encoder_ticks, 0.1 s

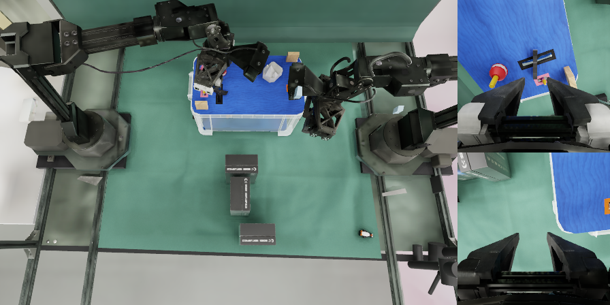R joints -1 -20 28 5 64 6, -7 -156 203, -7 30 -95, 98 -15 -12, 40. L joints 14 10 -8 -1 88 34, 95 72 227, -1 -1 -100, -94 33 1, 30. Camera -302 24 873, 30 2 -95, 2 -100 -1
2038,1815,2369,2109,2779,2120,40,2203,2157,1959,2040,3049,2433,30

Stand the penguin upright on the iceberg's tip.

2134,1836,2385,2079,2770,2230,40,2195,2172,1937,2053,3061,2434,30
